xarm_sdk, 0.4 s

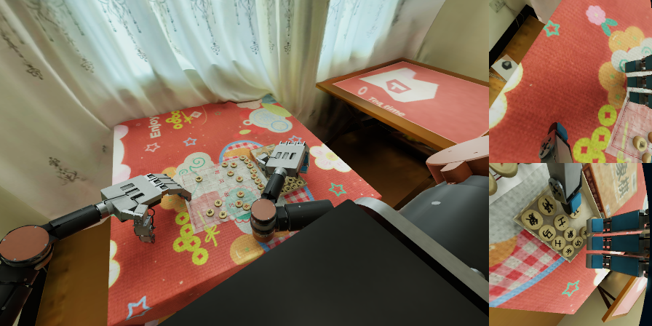R 482 -433 29, -14 -22 -96, -3 97 -22, 23, tips -99 -67 135, -93 -102 130, -68 -118 126, -41 -133 122. L 526 47 32, -3 24 -97, 78 -60 -17, 145, tips -104 36 147, -159 208 125, -127 221 126, -95 234 127. Base. Head -32 46. Camera 120 -32 613, 60 -36 -72, -52 -85 0
right.set_servo_cartesian([482.1, -433.0, 28.7, -167.1, -8.2, 180.0])
right.set_gripper_position(136)
right.move_thumb(-98.6, -67.3, 134.6)
right.move_index(-92.9, -101.9, 129.7)
right.move_middle(-67.5, -118.1, 126.4)
right.move_ring(-41.3, -132.8, 122.1)
left.set_servo_cartesian([526.0, 47.3, 32.1, -169.8, -9.7, 51.1])
left.set_gripper_position(850)
left.move_thumb(-103.8, 35.7, 147.2)
left.move_index(-159.1, 207.8, 125.0)
left.move_middle(-126.6, 221.1, 126.4)
left.move_ring(-94.6, 234.4, 126.9)
base.move(0.0, 0.0, 0.0)
head.move(-32.0, 46.0)

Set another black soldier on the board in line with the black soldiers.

right.set_servo_cartesian([483.9, -428.7, 28.7, -168.8, -6.5, 179.8])
right.set_gripper_position(160)
right.move_index(-92.8, -101.7, 129.6)
right.move_middle(-67.4, -117.9, 126.3)
right.move_ring(-41.2, -132.6, 122.0)
left.set_servo_cartesian([526.1, 47.4, 32.1, -169.7, -9.8, 51.0])
left.set_gripper_position(847)
left.move_thumb(-104.3, 35.5, 147.2)
left.move_index(-158.5, 207.0, 125.6)
left.move_middle(-126.8, 221.5, 126.1)
left.move_ring(-94.7, 234.6, 126.7)
base.move(0.0, -0.1, 0.0)
